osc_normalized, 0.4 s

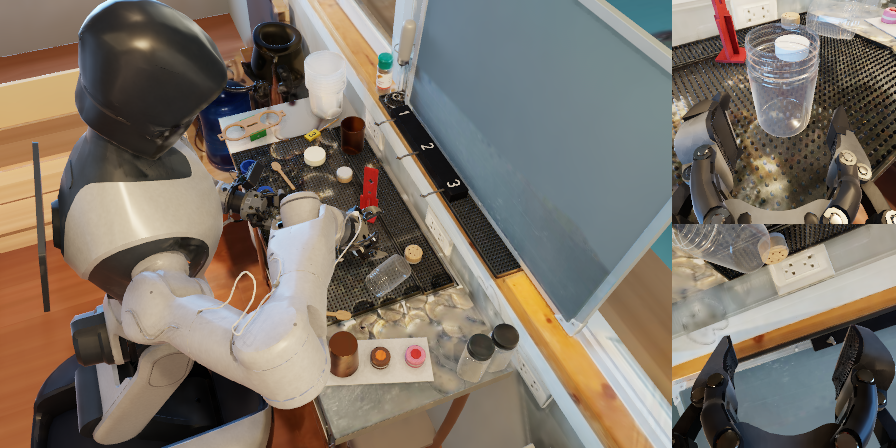R 437 -137 169, 71 16 -69, 11 94 32, 85. L 290 73 60, 82 -57 -9, -57 -82 0, 75. Camera 106 -749 1082, 22 58 -78, 93 -36 0

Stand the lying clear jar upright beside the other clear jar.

[-0.005, -0.106, -0.122, -0.237, 0.091, 0.365, -0.42, 0.001, 0.000, 0.002, 0.000, 0.000, 0.000, -0.26]
